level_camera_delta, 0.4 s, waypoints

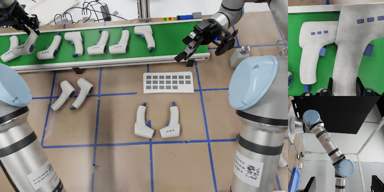R 90 497 371, -73 -14 -67, 16 -99 3, 88. L -561 656 628, 5 100 -2, -100 5 -3, 38. Camera 815, -5 91 40, 100 5 0

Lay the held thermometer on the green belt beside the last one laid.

R500500500 L480556509497503504462
